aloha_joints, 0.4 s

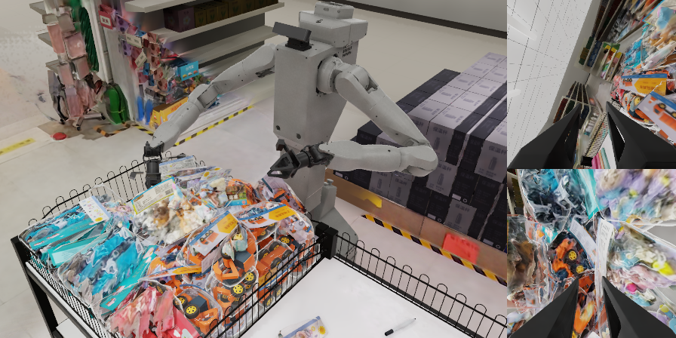R joints -27 -51 40 75 -123 -40 -16, 679 -335 248, 50 55 -67, -28 -63 -73, 35. L joints -7 59 -8 -132 -9 25 1, 545 240 573, 95 -30 -2, -16 -41 -90, 40. Camera 1569 1067 1482, -62 -55 -56, -67 75 0
[-0.121, 1.028, -0.134, -2.308, -0.150, 0.431, 0.009, 0.44, -0.479, -0.895, 0.694, 1.306, -2.150, -0.704, -0.277, 0.39]

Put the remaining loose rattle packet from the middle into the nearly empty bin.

[-0.121, 1.028, -0.134, -2.308, -0.150, 0.431, 0.009, 0.44, -0.500, -0.874, 0.706, 1.252, -2.120, -0.739, -0.245, 0.40]
